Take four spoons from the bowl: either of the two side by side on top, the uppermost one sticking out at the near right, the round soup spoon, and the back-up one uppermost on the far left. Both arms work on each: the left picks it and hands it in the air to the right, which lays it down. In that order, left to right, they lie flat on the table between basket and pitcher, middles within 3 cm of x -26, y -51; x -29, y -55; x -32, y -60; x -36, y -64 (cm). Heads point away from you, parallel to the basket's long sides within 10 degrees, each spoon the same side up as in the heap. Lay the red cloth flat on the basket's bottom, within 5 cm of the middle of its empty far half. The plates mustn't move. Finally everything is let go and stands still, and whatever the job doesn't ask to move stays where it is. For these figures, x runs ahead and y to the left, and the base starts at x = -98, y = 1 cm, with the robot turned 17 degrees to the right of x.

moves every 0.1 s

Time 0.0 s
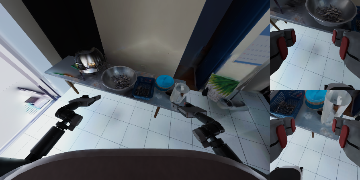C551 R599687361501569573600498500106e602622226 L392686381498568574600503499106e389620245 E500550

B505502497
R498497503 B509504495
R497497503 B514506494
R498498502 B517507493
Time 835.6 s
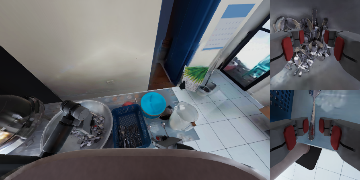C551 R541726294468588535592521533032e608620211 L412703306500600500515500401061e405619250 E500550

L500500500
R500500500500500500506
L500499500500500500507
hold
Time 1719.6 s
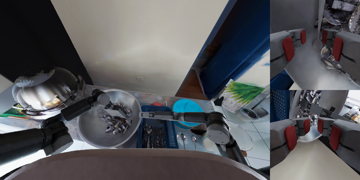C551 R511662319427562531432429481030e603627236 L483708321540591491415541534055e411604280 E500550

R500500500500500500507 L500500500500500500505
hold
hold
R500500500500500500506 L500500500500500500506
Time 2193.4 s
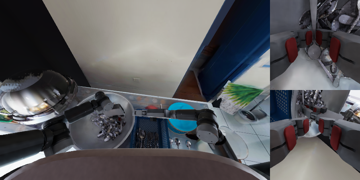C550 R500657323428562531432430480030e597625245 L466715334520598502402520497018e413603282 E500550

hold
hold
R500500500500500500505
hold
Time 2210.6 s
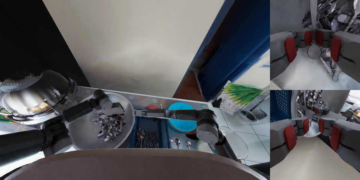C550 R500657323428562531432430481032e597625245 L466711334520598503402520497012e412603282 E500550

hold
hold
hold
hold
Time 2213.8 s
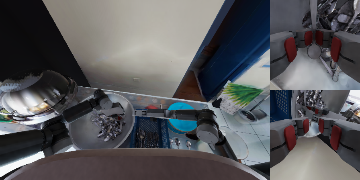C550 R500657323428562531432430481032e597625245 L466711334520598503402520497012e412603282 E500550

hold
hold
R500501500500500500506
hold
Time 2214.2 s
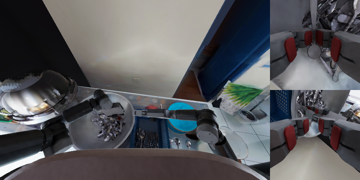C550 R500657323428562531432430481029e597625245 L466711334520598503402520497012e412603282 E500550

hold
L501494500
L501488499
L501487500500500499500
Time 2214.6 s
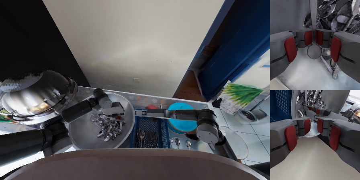C550 R500657323428562531432430481028e597625245 L466708334520598503402520497012e411603282 E500550

L500488500
R496505500 L501487500500498497500
R492509500 L503487501500497495500
R491511499499499501500 L501488500500497495500
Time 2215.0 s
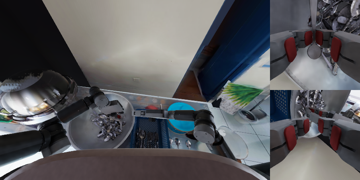C550 R498660323427561530432429480031e596625244 L467702334525597503403525495012e408605281 E500550

R494508499 L501492500500498497500
R495508500 L502493501500496495500
R492510500 L503490502501494492500
R490512499499499501505 L502490501501494492500
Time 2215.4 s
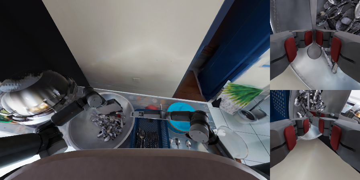C550 R495663323426561529433428480031e595625243 L468698335534594506407534489012e403608278 E500550

R493507499 L501495500500496495500
R495507500 L502494501500497494500
R492510500499500500506 L503491502500496492500
R491511499 L503490503500495491500
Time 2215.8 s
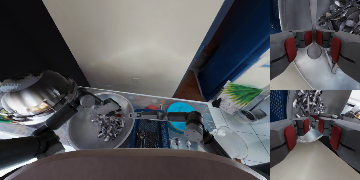C550 R491667323426561528433428481028e594625243 L470694335543590508412544483012e398611274 E500550

R494507499 L502494502501496493500
R494508499500499501505 L501494502501497493500
R491510499 L503491502501498492500
R491511499499500501500 L502490503501498491500
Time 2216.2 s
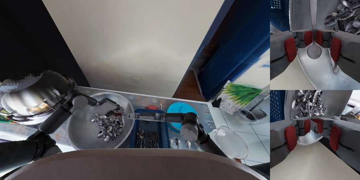C550 R488670323425560528435427481028e593625243 L471690336553584512418554480012e394614269 E500550

R494508500 L502493502500498494500
R494508500499499500505 L501493502500498494500
R491510500 L503489503501499491500
R491510500 L501489504502499491500
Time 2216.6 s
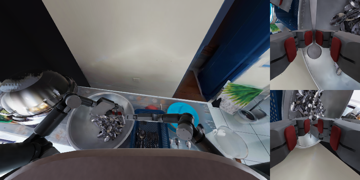C550 R485674322424560526435426481030e592625244 L472686337562577514426564480012e391615266 E500550

R494508499499500501505 L501493503501499494500
R494506500
R493506502
R493506503500500500506
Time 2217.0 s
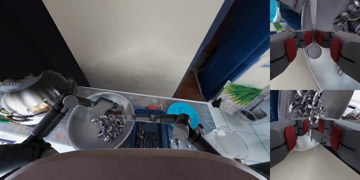C550 R482677322424560526436426482032e590625244 L473684338565575515428567479012e390615265 E500550

R493506503
R494505502
R496503501500500500506
R497503501
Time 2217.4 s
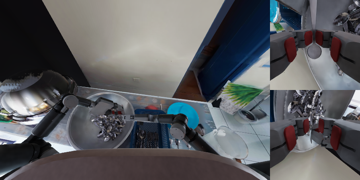C550 R480678323424559526436425482032e589624245 L473684338565575515428567479012e390615265 E500550

R496503501
R495504501
R496504502
R497503502
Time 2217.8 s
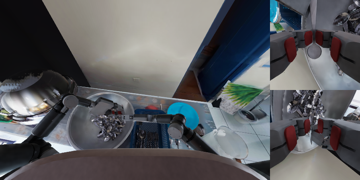C550 R478680324424560526436426482028e587624245 L473684338565575515428567480012e390615265 E500550

R497502501
R497503501
R497503501
R497502501
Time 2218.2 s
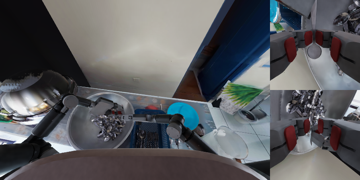C550 R477681324424560526436426482029e587624246 L473684338565575515428567480012e390615265 E500550

R498501501e503500505
R499502500e504500505
R499503500
R498502501
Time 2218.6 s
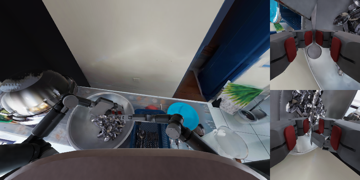C550 R476682325424560526436426482032e587624247 L473684338565575515428567480012e390615265 E500550

R498502501
R498502501
R498502500
R498501500
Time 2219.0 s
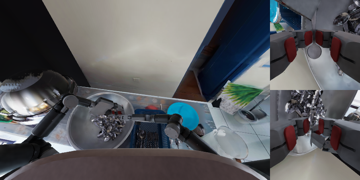C550 R475682325424560526436426482028e587624247 L473684338565575515428567480012e390615265 E500550

R498502500
R498502501
R498502501
hold
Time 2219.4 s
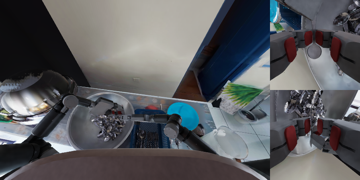C550 R474683325424560526436426482028e586623248 L473684338565575515428567480012e390615265 E500550

Re504500504
Re504500503
hold
hold
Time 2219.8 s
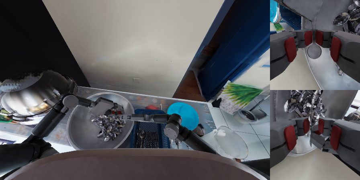C550 R475682325424559526436426482031e587623248 L473684338565575515428567480012e390615265 E500550

hold
hold
hold
hold
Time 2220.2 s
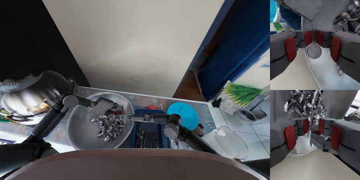C550 R475683325424559526436426482033e587623248 L473684338565575515428567480012e390615265 E500550

hold
hold
hold
hold
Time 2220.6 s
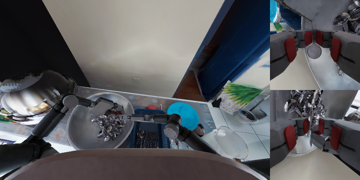C550 R475683325424559526436426482028e587623248 L473684338565575515428567480012e390615265 E500550

hold
hold
hold
hold
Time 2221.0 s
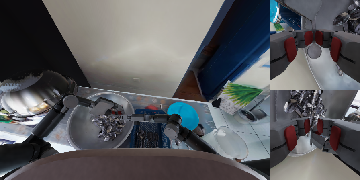C550 R475683325424559526436426482026e587623248 L473684338565575515428567480012e390615265 E500550

hold
hold
hold
hold
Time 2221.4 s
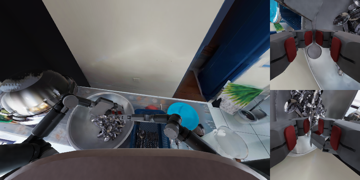C550 R475683325424559526436426482032e587623248 L473684338565575515428567480012e390615265 E500550

hold
hold
hold
hold
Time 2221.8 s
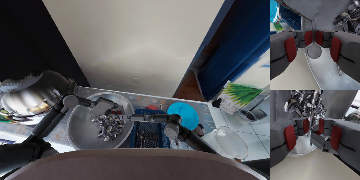C550 R475683325424559526436426482031e587623248 L473684338565575515428567480012e390615265 E500550

hold
hold
hold
hold
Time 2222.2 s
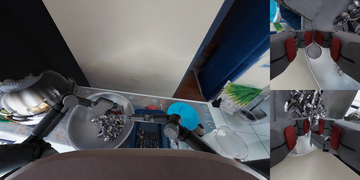C550 R475683325424559526436426482032e587623248 L473684338565575515428567480012e390615265 E500550

hold
hold
hold
hold
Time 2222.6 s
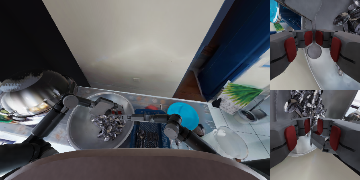C550 R475683325424559526436426482028e587623248 L473684338565575515428567480012e390615265 E500550

hold
hold
hold
hold
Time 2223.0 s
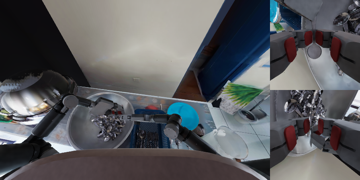C550 R475683325424559526436426482031e587623248 L473684338565575515428567480012e390615265 E500550

hold
hold
hold
hold
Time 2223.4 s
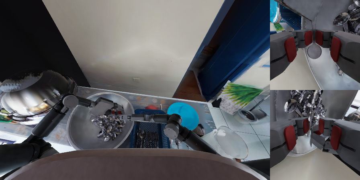C550 R475683325424559526436426482032e587623248 L473684338565575515428567480012e390615265 E500550

hold
hold
hold
hold
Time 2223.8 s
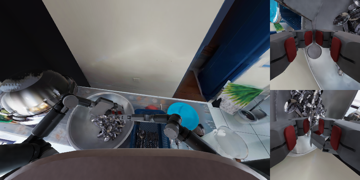C550 R475683325424559526436426482029e587623248 L473684338565575515428567480012e390615265 E500550

hold
hold
hold
hold
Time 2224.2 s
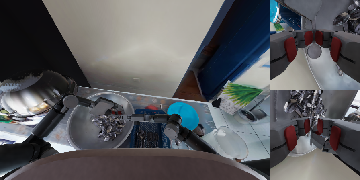C550 R475683325424559526436426482028e587623248 L473684338565575515428567480012e390615265 E500550

hold
hold
hold
hold
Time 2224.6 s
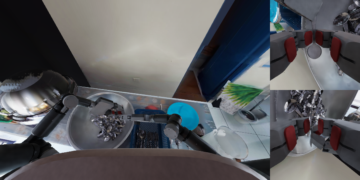C550 R475683325424559526436426482031e587623248 L473684338565575515428567480012e390615265 E500550

hold
hold
hold
hold
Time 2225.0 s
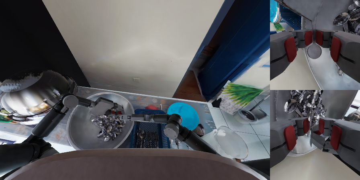C550 R475683325424559526436426482031e587623248 L473684338565575515428567480012e390615265 E500550

hold
hold
hold
hold
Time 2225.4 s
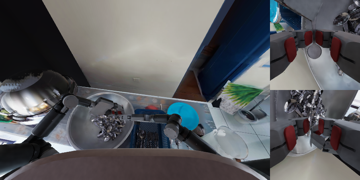C550 R475683325424559526436426482028e587623248 L473684338565575515428567480012e390615265 E500550

hold
hold
hold
hold
